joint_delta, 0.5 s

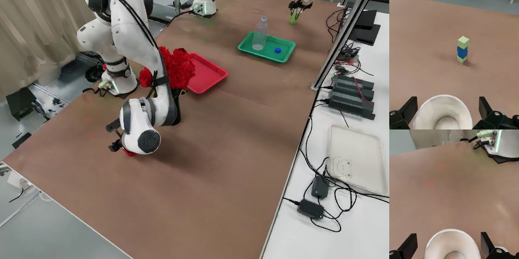R joints -6 39 -35 -104 0 94 153, 307 -858 97, -71 18 -68, 26 96 -2, 88. L joints -24 57 34 -75 15 109 -118, 667 700 92, -26 67 -70, 93 37 1, 88. Camera 856 -1151 856, -32 51 -80, 87 50 -2

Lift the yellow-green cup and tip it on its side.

R512484489478508516484500 L503482491483502503507499
